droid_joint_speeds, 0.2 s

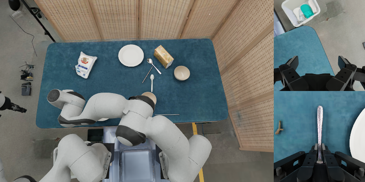R joints 51 53 20 -80 -20 129 29, 291 418 36, -1 1 -100, 3 -100 -1, 6. L joints -47 -99 72 -123 88 70 165, 262 704 192, -1 0 -100, 32 95 0, 85. Camera 72 4 1107, 32 -1 -95, 1 -100 1

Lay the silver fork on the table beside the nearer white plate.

[0.02, 0.06, 0.00, 0.06, -0.02, -0.02, -0.01, 0.99, 0.00, 0.00, 0.00, 0.00, 0.00, 0.00, 0.00, 0.00]
